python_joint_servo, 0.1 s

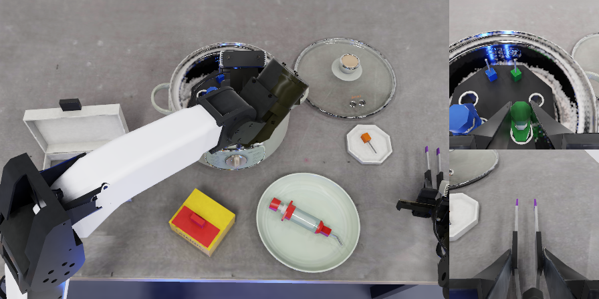R joints -22 82 9 47 -13 -6, 314 -387 40, 87 -13 -47, -15 -99 0, 28. L joints -48 115 101 -35 -38 -36, 428 -12 176, 78 4 -63, 5 -100 0, 17. Camera -1 5 754, 47 2 -88, 4 -100 0
right.servo_j([-0.390, 1.440, 0.163, 0.825, -0.224, -0.103])
right.gripper.move(0.028)
left.servo_j([-0.843, 2.015, 1.758, -0.605, -0.670, -0.633])
left.gripper.move(0.017)

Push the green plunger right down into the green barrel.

right.gripper.move(0.026)
left.servo_j([-0.839, 2.023, 1.715, -0.555, -0.663, -0.622])
left.gripper.move(0.002)
